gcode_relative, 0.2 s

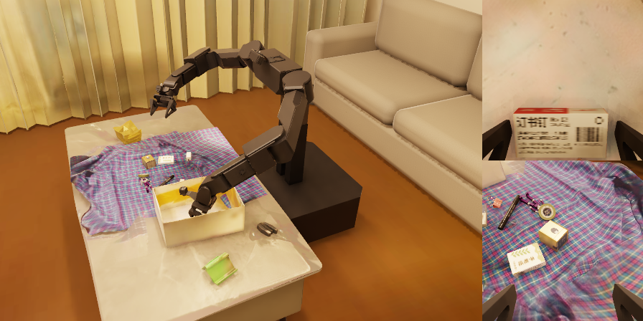R 611 -229 183, 60 62 -50, 72 -70 0, 76. L 631 364 23, 20 -20 -96, -69 -72 0, 82. Base. Camera 1033 1644 1200, -34 -75 -56, -91 42 0

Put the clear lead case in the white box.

T1 G91 G1 X0.0 Y0.0 Z0.0 A0.0 B0.0 C0.0 S76.9
T2 G91 G1 X-3.8 Y0.8 Z0.3 A0.8 B1.0 C-1.2 S82.7
